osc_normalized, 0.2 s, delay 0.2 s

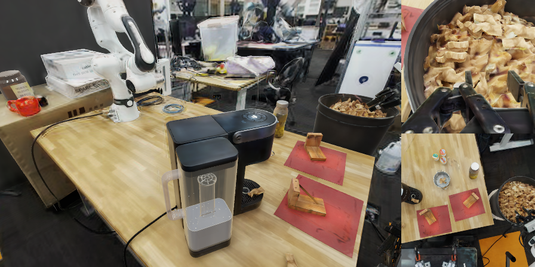R 463 -545 173, 63 26 -73, 46 -88 9, 48. Camera 264 598 542, 69 -52 -50, -61 -79 -2

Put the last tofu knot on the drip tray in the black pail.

[0.000, 0.000, 0.000, 0.000, 0.000, 0.000, -0.09]
